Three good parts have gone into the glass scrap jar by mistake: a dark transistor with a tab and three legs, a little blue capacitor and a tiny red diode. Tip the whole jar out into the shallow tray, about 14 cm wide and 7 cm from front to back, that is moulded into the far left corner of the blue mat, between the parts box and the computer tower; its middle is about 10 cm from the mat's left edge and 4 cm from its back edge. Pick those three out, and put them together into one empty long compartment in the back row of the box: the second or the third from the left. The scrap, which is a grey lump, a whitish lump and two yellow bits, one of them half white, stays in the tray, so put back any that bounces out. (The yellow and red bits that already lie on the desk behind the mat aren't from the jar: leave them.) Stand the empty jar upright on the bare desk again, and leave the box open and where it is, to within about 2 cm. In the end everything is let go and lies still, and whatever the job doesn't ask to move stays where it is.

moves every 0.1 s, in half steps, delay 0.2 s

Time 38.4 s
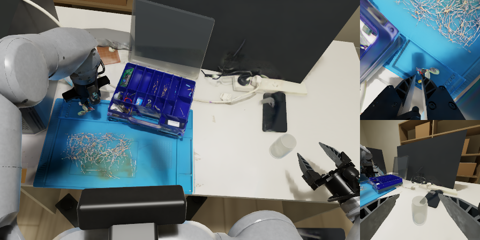C561 R614673326458514590591500542082e584657217 L453709374500600500416500445012e442593315

L500512502
L500500500
L500500500
hold
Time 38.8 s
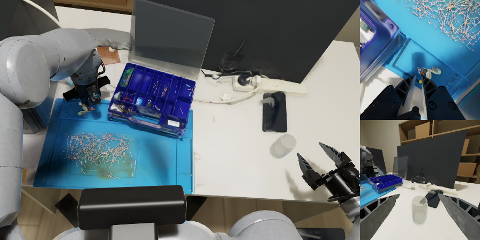C561 R614673326458514590591500542082e584657217 L453710374500600500416500445012e442594315

hold
L502500498
L504498494
L505498490
L509498488
L509498490
L506498496
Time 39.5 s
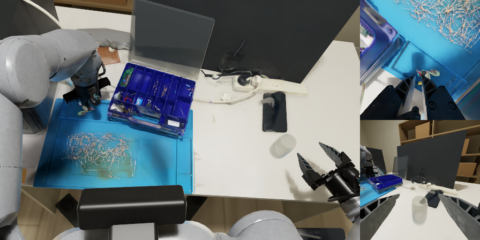C561 R614673326458514590591500542082e584657217 L454710373500600500416500445012e442593315

hold
hold
hold
L498498506
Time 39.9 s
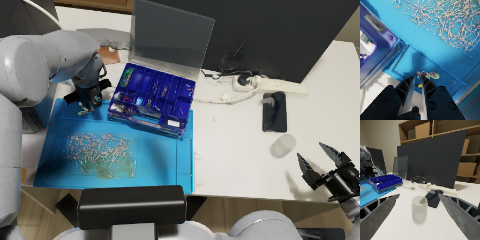C561 R614673326458514590591500542082e584657217 L454710372500600500416499445012e443592315

L497500510
L496500508
L500502500
L502502498
L504502498
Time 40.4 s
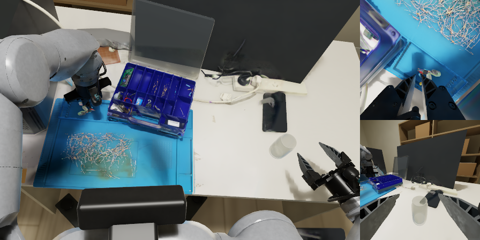C561 R614673326458514590591500542082e584657217 L454709373500600500416500445012e443593315

L504502498
L502502496
hold
hold
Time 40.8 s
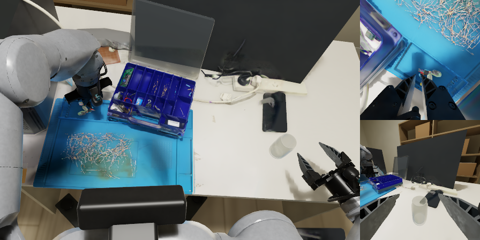C561 R614673326458514590591500542082e584657217 L455709373500600500416500445012e443593315

hold
hold
L500500500500500500488
L500500500500500500488
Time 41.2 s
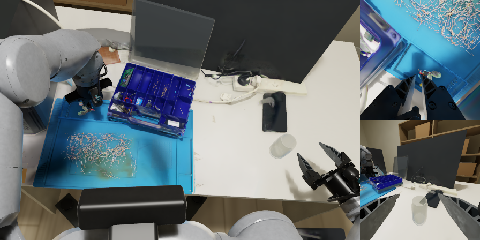C561 R614673326458514590591500542082e584657217 L455709373500600500416500445012e443593315

L500488500
L500476500
L500448502
L498426502
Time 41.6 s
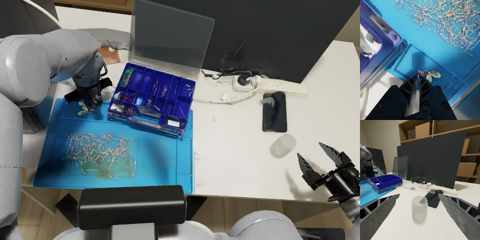C561 R614673326458514590591500542082e584657217 L455708372500600500416500445002e443591315

L498446504
L498480504
hold
hold
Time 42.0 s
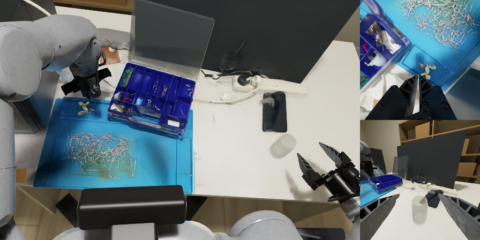C561 R614673326458514590591500542082e584657217 L455698373500600500416500445002e442584313

hold
L518476493504492498499
L533452488510482496499
L568430495516474493499
L592426499520468491499
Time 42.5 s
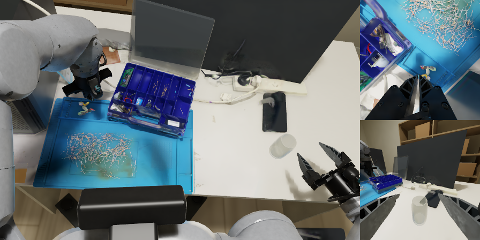C561 R614673326458514590591500542082e584657217 L457696372501600502419502441002e442582312

L609446521520468491499e521474487
L612470542520470491499e528508505
L602490569519468489499
L586498588519466489499
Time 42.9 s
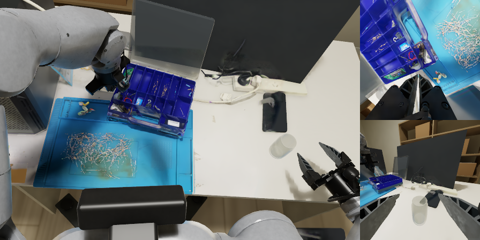C561 R614673326458514590591500542082e584657217 L475684375504599516436515425002e446574308

L549528564512480493499
L523556527
L504558506
L502540502
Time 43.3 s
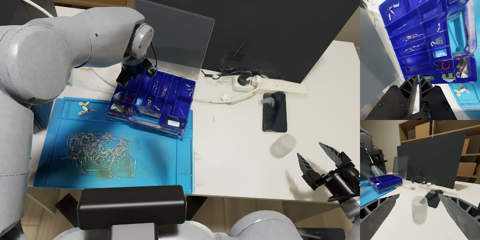C561 R614673326458514590591500542082e584657217 L489686388506596527452527417002e453582312

L500530502
L500530502e494526508
L500518502500500500514e492518506
L502506500500500498511
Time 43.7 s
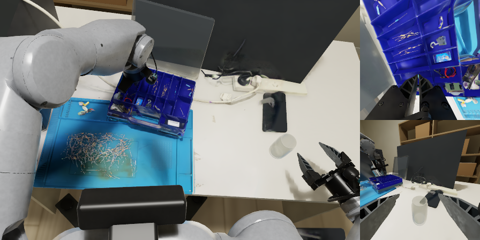C561 R614673326458514590591500542082e584657217 L489694388506596527451526417002e454588314

L498500504502500500507
hold
hold
hold
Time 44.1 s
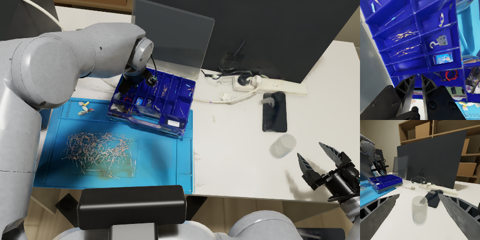C561 R614673326458514590591500542082e584657217 L489696388506596527451527417013e453590314

L500482502
L500466500
L500444502
L500434500
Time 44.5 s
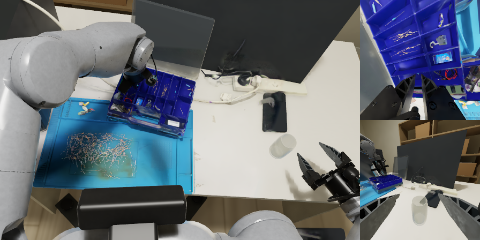C561 R614673326458514590591500542082e584657217 L489694388506596527451527417013e453589314

L500440502
L500452502
L500474500
L502490500
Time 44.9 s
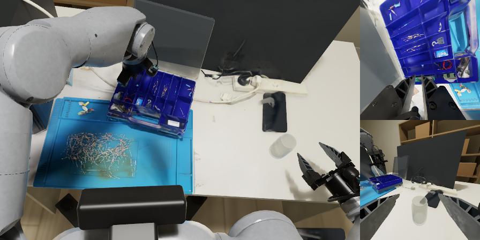C561 R614673326458514590591500542082e584657217 L489683388506596528451527417013e452582312

hold
hold
L487504481496512502505
L474506463494522504505
L451510450492532506500
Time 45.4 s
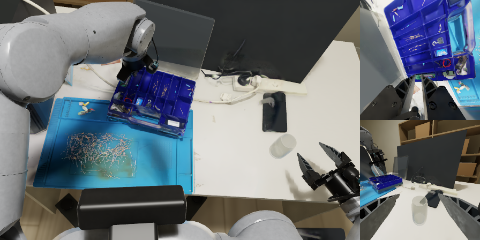C561 R614673326458514590591500542082e584657217 L489681388506596527450527418013e451580311

L441514441490540508500
L429522449490542508500
L426526462490542508500
L419532476490542508500
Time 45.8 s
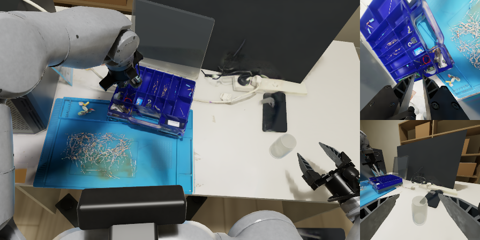C561 R614673326458514590591500542082e584657217 L480684377508598520429519432017e445575309

L419536486490542508500e456522506
L425544492490540508500e461534512
L438548495490540506500
L454554496490542508500
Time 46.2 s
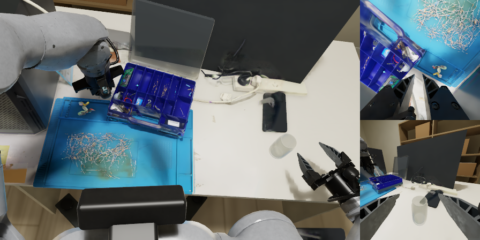C561 R614673326458514590591500542082e584657217 L464690372506599510409510459017e438577309

L466558498490540508500
L482554499492534506500
L488544499494528506500
L494524500496514504500
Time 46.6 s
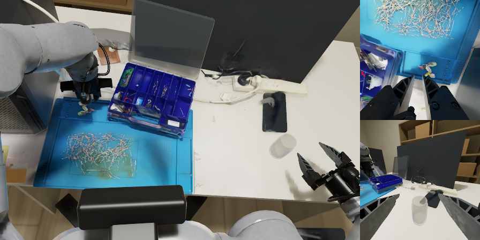C561 R614673326458514590591500542082e584657217 L456701372502600503401502487017e436585312

L500510500
hold
hold
hold
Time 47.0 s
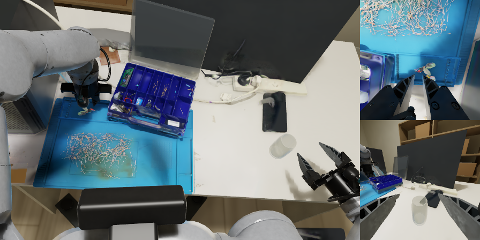C561 R614673326458514590591500542082e584657217 L455705371500600500400500496017e437589314

L498504502
L498508504
L498512504
L500516502
L500514500
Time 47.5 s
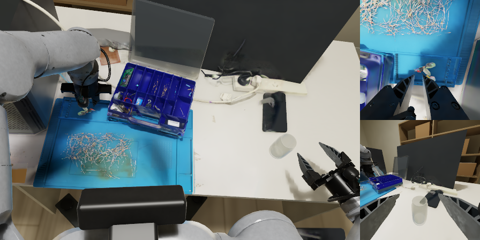C561 R614673326458514590591500542082e584657217 L455706372500600500400500496017e437590314

L500512500
L500512502
L500512502
L502510500
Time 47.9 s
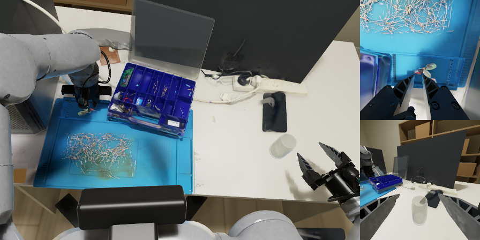C561 R614674326458514590591500542082e584657217 L454708372500600500400500496017e438592315

L500510500
L500510500
L500500500
L500500500
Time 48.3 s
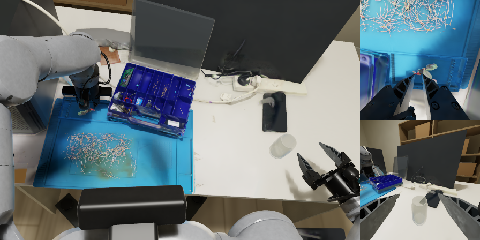C561 R614674326458514590591500542082e584657217 L454710372500600501400500496017e438593315

L500498498
hold
hold
L500496496
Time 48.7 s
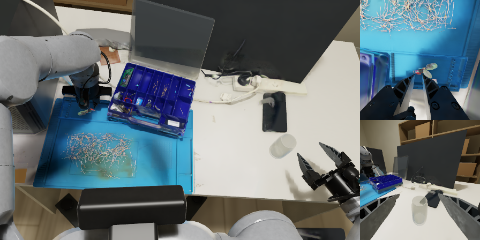C561 R614674326458514590591500542082e584657217 L454710372500600500400500496017e438593315

L500496492
L500498490
L500500494
hold
hold
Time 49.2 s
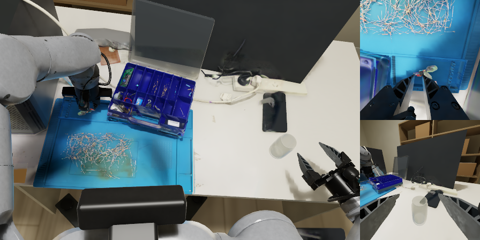C561 R614674326458514590591500542082e584657217 L455709371500600500400500496017e438592315

hold
L498498498
L496498498
L496498498500500500484
L498500498500500500484
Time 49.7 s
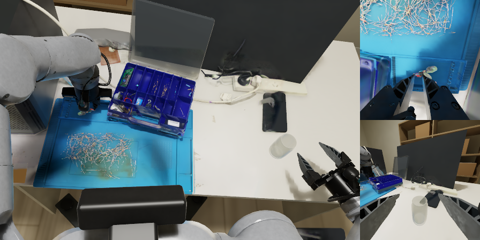C561 R614674326458514590591500542082e584657217 L455709371500600500400500496017e437592314

L500488500500500500495
L500476500
L500448500
L500426500
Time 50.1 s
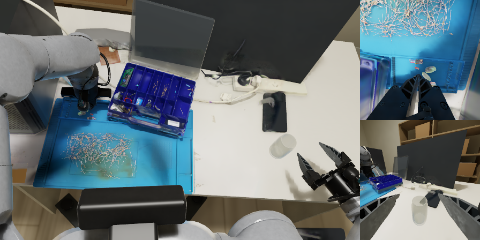C561 R614674326458514590591500542082e584657217 L454708370500600500400500496000e437590314

L502448504
L502480504
L502502496
hold
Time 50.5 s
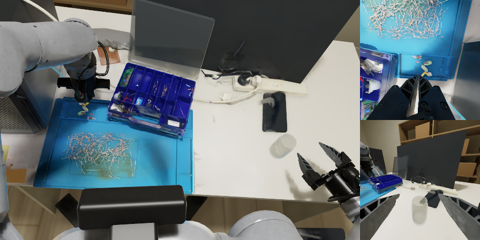C561 R614674326458514590591500542082e584657217 L454698371500600501400500496000e436583312

hold
L505510472500504500537
L509520447500506500537
L509532449498508500527
L506538468500508500507
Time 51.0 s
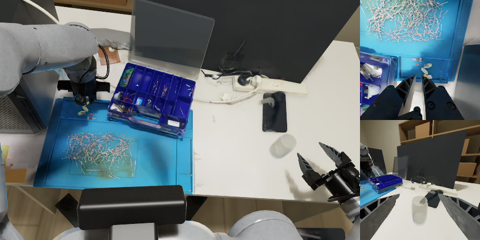C561 R614674326458514590591500542082e584657217 L454699368499600501400499497020e436583311

L503526484
L501512490
hold
hold
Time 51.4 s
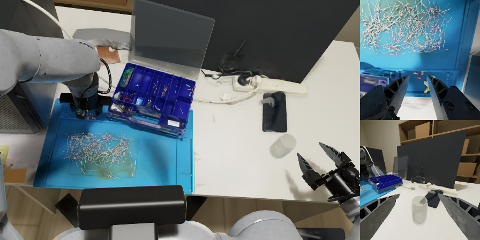C561 R614674326458514590591500542082e584657217 L455705362499600501400499501037e435583311

L500506500
L500510500
L498512500
L498514500
L500512500
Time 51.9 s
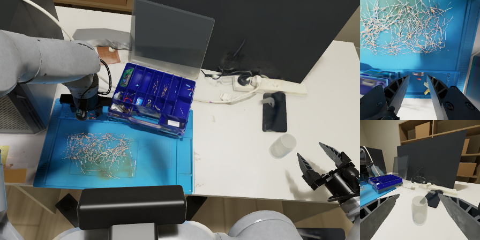C561 R614674326458514590591500542082e584657217 L455706362499600501400499501037e435583312

L500512500
L500512502
L500514502
L500512502
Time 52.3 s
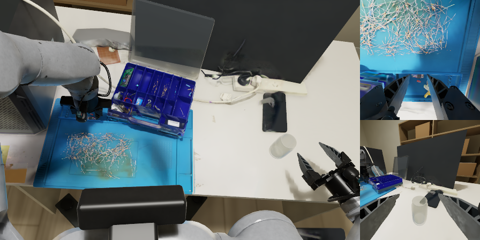C561 R614674326458514590591500542082e584657217 L455708361499600501400499501037e435585312

L502510502
L502510500
L500500500
hold
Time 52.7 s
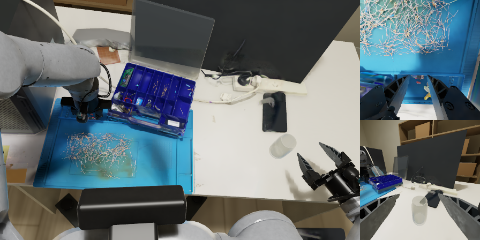C561 R614674326458514590591500542082e584657217 L455710362499600501400499501037e435586313

L500498500
hold
L500498500500500500464
L500498500500500500464
L500488500500500500475
L500476500500500500475
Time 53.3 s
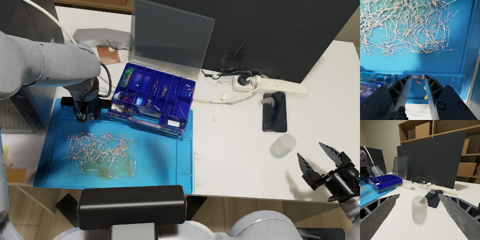C561 R614674326458514590591500542082e584657217 L455709362499600501400499501026e435586312

L500448500500500500475
L500426500
L500448504
L500480504
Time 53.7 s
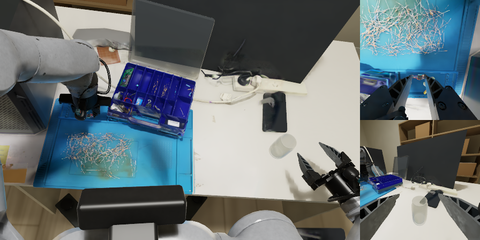C561 R614674326458514590591500542082e584657217 L455703361499600500400499501026e435582311

hold
hold
hold
L512482499502486498490
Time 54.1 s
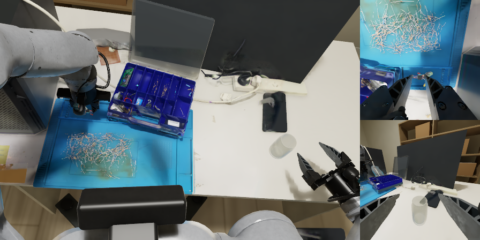C561 R614674326458514590591500542082e584657217 L455698362500600501400499501026e434578309

L526466499504474496490
L542448508508464494490
L555440511510456492490
L561450525510452492490
L562466533510452492490
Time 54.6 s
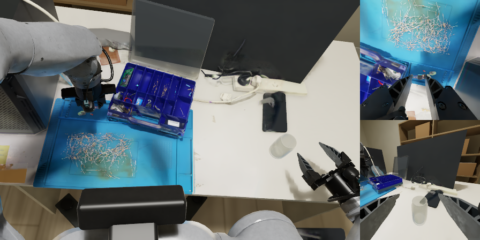C561 R614674326458514590591500542082e584657217 L461691362503600504402504478026e436574307

L565480549510454492490e519518513
L565486559508454492490e521530519
L563492565507452490490
L557494567509452490490
